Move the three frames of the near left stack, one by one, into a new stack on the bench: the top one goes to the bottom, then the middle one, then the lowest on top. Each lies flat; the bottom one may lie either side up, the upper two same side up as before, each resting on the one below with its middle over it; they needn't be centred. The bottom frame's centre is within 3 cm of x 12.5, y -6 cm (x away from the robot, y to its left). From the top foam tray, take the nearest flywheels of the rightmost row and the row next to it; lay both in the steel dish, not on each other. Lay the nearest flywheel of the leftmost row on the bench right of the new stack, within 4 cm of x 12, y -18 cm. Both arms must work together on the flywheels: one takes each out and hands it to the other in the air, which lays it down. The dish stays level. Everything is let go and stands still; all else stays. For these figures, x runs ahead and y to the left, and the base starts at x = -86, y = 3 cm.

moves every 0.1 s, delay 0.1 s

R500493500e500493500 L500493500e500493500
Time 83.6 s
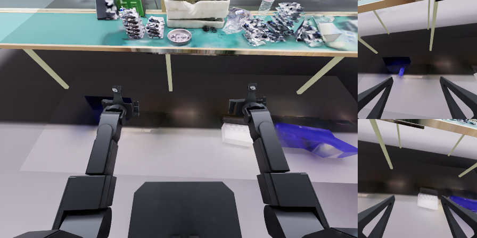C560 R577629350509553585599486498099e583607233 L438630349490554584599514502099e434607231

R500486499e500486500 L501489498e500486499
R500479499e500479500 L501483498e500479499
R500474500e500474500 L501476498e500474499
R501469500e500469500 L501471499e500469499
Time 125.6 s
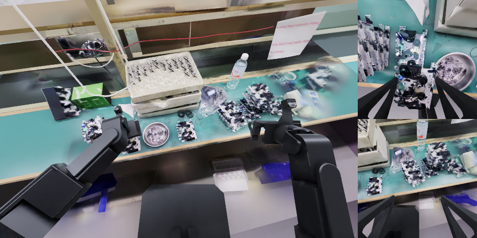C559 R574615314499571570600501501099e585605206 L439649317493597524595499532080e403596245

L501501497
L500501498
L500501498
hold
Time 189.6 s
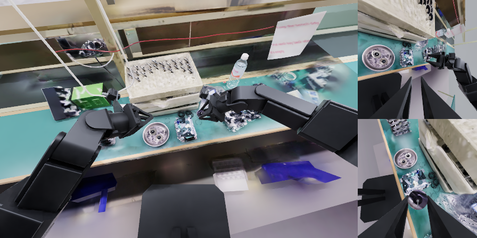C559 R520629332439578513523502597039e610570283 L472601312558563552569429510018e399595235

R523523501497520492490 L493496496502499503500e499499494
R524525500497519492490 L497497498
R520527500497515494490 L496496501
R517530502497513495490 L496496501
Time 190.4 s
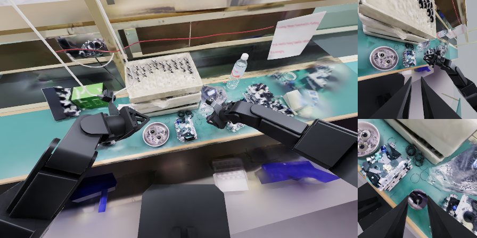C559 R534649338459586531558498582039e608578276 L470600310555564554572431509018e398594233

R503533496497502500490
R506525499
R503519497
R500517495
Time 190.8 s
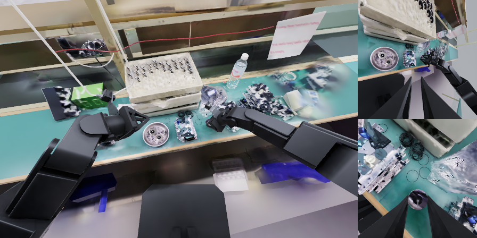C559 R535659339460586531559499581039e604582276 L470600310554564554572431509018e398594233

R499514493
R499512492
R499510492
R498508493
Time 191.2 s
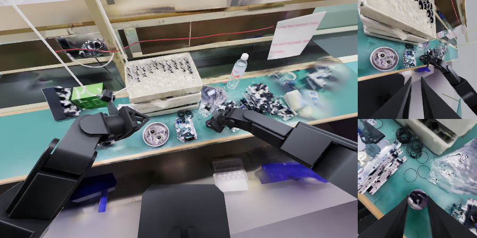C559 R535662339460586531559499580039e603582276 L470600310554564554572431509018e398594233

R497506493
R498506492
R498506493
R498506493
R498505494
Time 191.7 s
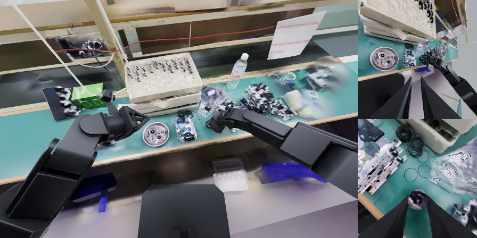C559 R535663338460587530559499581039e602583276 L470600310554564554572431509018e398594233

R499502496
hold
hold
hold
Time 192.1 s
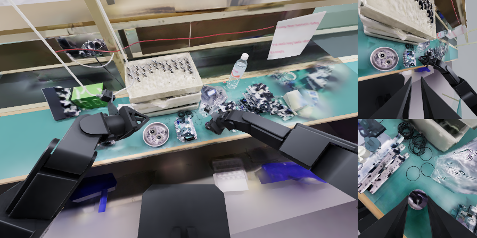C559 R535664337460587529559500581039e602583276 L470600310554564554572431509018e398594233

R500499500500500500520
R500499500500500500520
R500499500500500500516
hold
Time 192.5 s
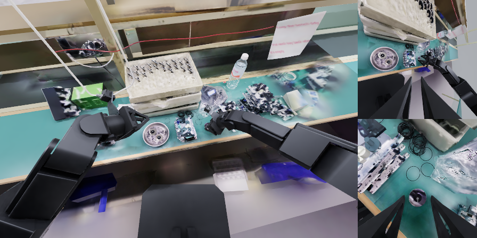C559 R535664337460587529559500581057e602583276 L470600310554564554572431509018e398594233

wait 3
R501497500
R501494500
R501484500
R501474500
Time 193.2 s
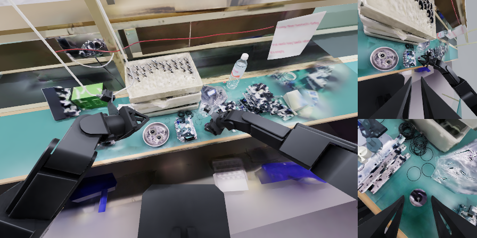C559 R534663337460587528558500581057e603583276 L470600310554564554572431509018e398594233

R506463500502501502500
R512457501503503502500
R514452498505506503500
R513452492506509505500
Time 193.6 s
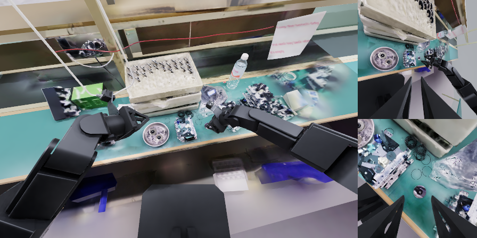C559 R536649336461586531562499579057e610580271 L470600310554564554572431509018e398594233

R515453485506511506500
R518453483506512507500
R516455484507511507500
R515457487507510506500e519494467
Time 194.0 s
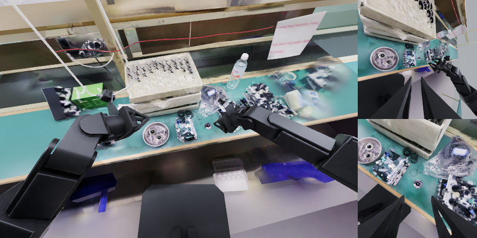C559 R542636330461582542573500568057e618577262 L470600310554564554572431509018e398594233

R510468490505507504500e512496476
R508476495504505503500
R507486500503502501500
R507491503
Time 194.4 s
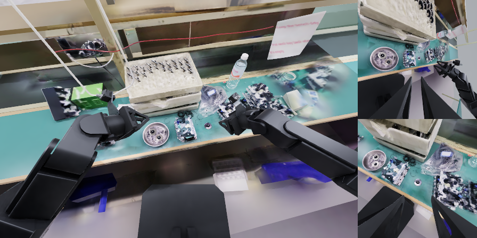C559 R544627326460577549579501562057e623576254 L470600310554564554572431509018e398594233

R506495503
R505495503
R505495503
R504496502
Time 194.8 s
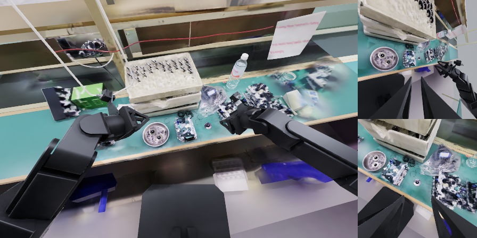C559 R545626326460577550579501562057e623576254 L470600310554564554572431509018e398594233

R503498501
R502499500
hold
hold
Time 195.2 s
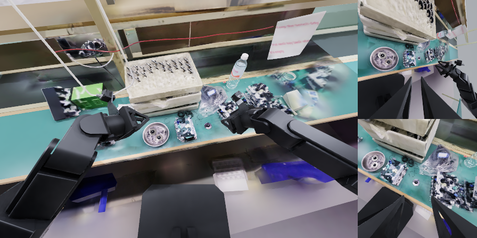C559 R546625327461577551579500561057e624575254 L470600310554564554572431509018e398594233

hold
hold
hold
hold
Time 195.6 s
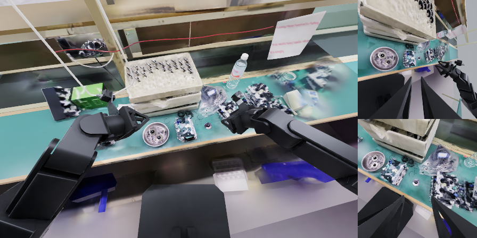C559 R546625327461577551579500561057e624575254 L470600310554564554572431509018e398594233

hold
hold
hold
hold
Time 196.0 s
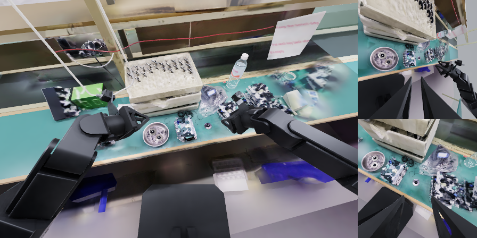C559 R546625327461577551579500561057e624575254 L470600310554564554572431509018e398594233

hold
hold
hold
hold
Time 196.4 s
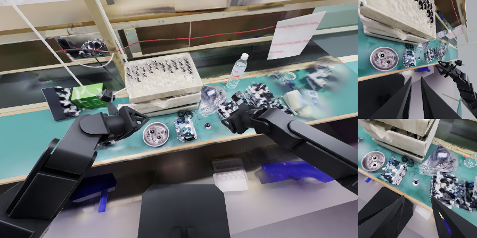C559 R546625327461577551579500561057e624575254 L470600310554564554572431509018e398594233

done
